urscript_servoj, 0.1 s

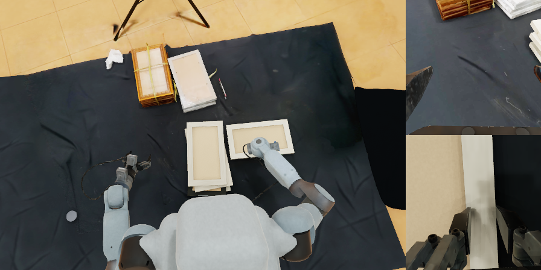R joints -47 55 -15 74 125 31 64, 391 -349 19, 9 -26 -96, -100 0 -9, 28. L joints 93 -65 -45 -106 -16 23 23, 417 322 220, 77 -23 -60, -28 -96 1, 101. Camera 71 17 1495, 31 -2 -95, -10 -99 -2
servoj([-0.8228, 0.9584, -0.2598, 1.2945, 2.1854, 0.5385, 1.1118]) # right
rq_move(185) # right
servoj([1.6314, -1.1274, -0.7838, -1.8499, -0.2812, 0.4094, 0.4039]) # left
rq_move(0) # left

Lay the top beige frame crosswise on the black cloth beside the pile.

servoj([-0.8210, 0.9585, -0.2586, 1.2986, 2.1848, 0.5398, 1.1108]) # right
rq_move(255) # right
